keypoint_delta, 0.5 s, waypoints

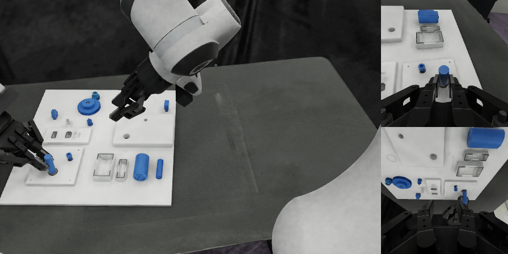R -159 559 585, -71 71 -3, 4 0 -100, 40. L -334 654 508, 68 71 -21, -20 -10 -97, 15. Camera 707, 0 73 68, 100 -1 0

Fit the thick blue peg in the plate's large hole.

R500500500500500496500500505 L499506502503503517497499487
